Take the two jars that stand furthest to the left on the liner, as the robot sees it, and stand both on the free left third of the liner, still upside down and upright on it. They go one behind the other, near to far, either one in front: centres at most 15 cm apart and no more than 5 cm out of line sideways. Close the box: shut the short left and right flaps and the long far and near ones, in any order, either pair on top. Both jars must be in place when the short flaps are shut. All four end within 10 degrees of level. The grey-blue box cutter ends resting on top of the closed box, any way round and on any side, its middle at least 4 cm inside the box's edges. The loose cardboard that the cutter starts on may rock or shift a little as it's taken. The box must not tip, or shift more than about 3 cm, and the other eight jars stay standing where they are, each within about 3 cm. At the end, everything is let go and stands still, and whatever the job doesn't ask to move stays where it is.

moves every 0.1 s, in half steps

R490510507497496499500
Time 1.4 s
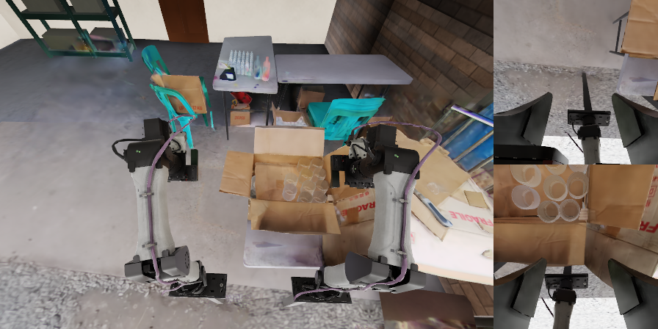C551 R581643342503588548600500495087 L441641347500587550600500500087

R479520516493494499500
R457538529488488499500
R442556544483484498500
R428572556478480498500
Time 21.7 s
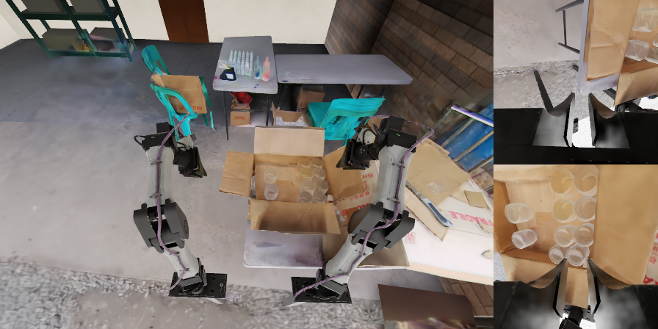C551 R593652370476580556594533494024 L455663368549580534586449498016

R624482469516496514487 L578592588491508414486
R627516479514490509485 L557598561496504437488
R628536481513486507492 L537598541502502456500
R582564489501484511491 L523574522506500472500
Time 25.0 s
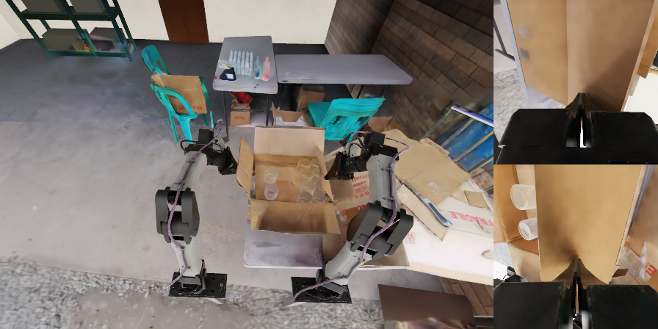C551 R577668367459579546588547500000 L495670376575560527563422499000

R435544518509516491500 L610442481503492505500
R452554525512518489500 L613454488507490505500
R477552530516518487500 L610474499513490502500
R491548530517516489500 L607492505519490501500
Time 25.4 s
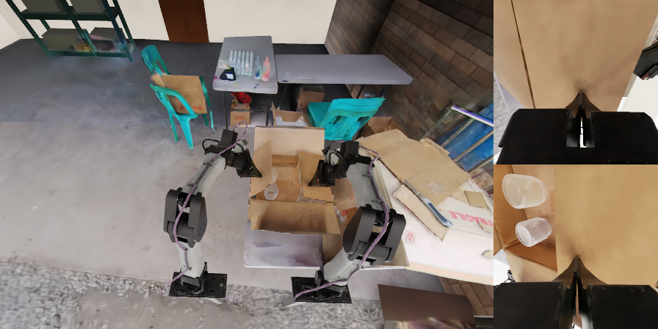C551 R564680366459580543588547497000 L514670371574564522565424502000

R503534532519516488500 L589518510518488500500
R507524530521514489500 L576534516518488500500
R522494525521512489500 L556538525518488500500
R534474518517510489500 L544538531520488499500
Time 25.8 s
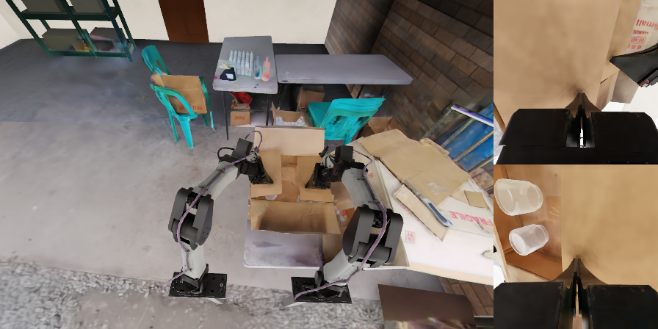C551 R563684367460579547588547496000 L525678368573564523565424503000

R557444509512510489500 L531538533518490500500
R576414503512510489500 L525538530516492501500
R608394491515508485514 L508508523517492502500
R626398473511504483507 L491482514517494502500
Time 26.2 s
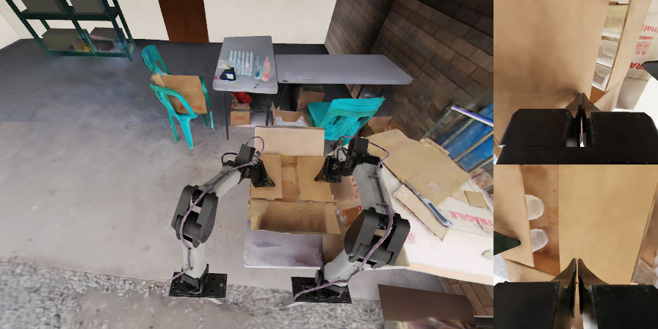C551 R574672369466577554590543496006 L527684369574563525564423503000

R633426453509498477508 L460458496517494502500
R637448442507494474500 L433438481515496503500
R637470439506492472510 L408432449520502503500
R641476442509490470508 L395428429526510502500
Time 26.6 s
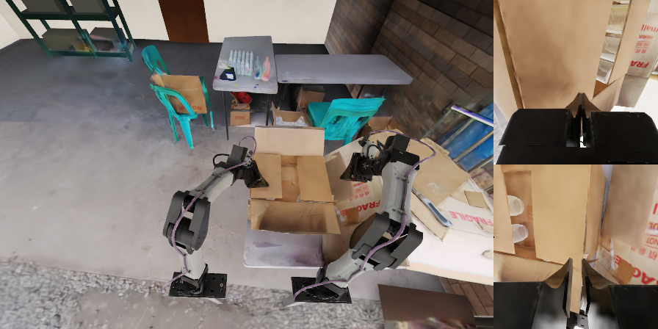C551 R597662363476578558595532497015 L517680366572563529565424503000

R643476445513488468512 L396448396529522503500
R644472447514488466508 L403466384531530504500
R644474447514488466512 L406486377531534504500
R646478446514488466508 L408494377531536504500
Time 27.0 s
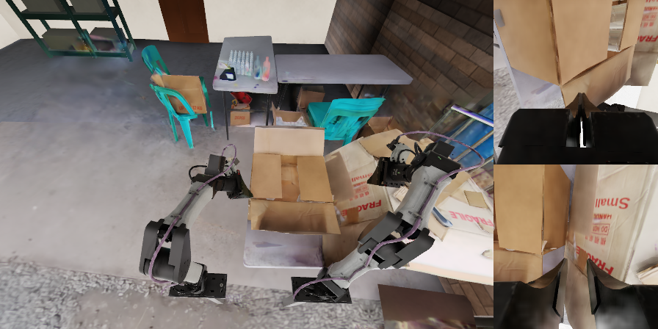C551 R621657355486576563598518501029 L500677350575560528565425489000

R644488443515488468513 L432522382531534504500
R643494441515488468509 L455548384529534503500
R640500440513488468514 L490572408522526502500
R641502442513488468509 L513576439519518501500
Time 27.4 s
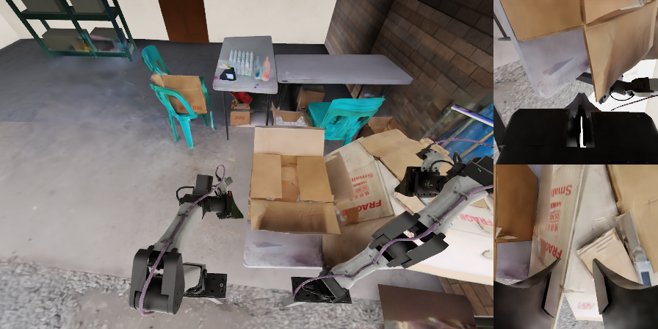C551 R645657346495573568600503504045 L492688332577560522564426479000

R641506442513488468514 L522554477521512500500
R640508440514488470509 L523528501527508499500
R624516444512490476509 L517500520527504499500
R607524450510492481500 L509490522522500500500
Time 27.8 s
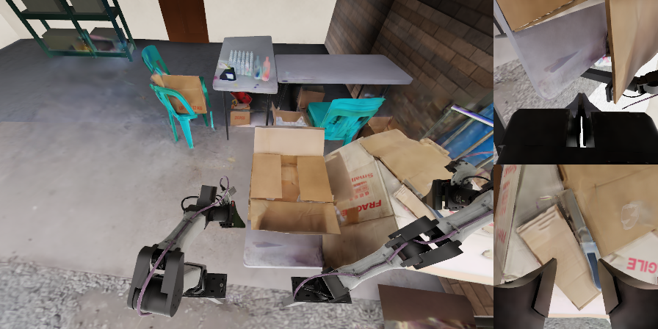C551 R668659337503569572599489506059 L495696328578559520562426474000

R574526464505492488500 L507484521521498500500
R551524476503494494500 L504488516516498501500
R526514484 L502488512514500502500
R509506486 L502488512514500502500
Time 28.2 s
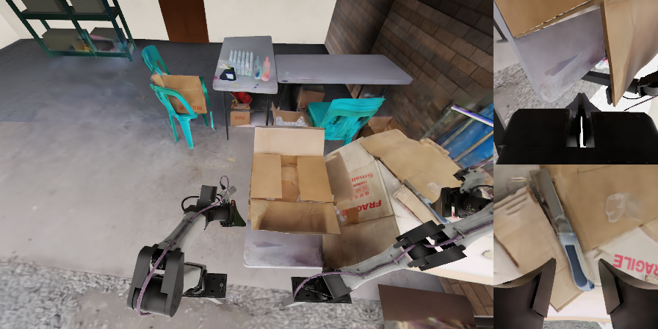C551 R675663335502568574599486510060 L495696329579558522562426472000

R504498486 L501488511513500502500
R507496487 L500490509511500503500
R509496486 L498496505506500503500
R509496486 L499500503
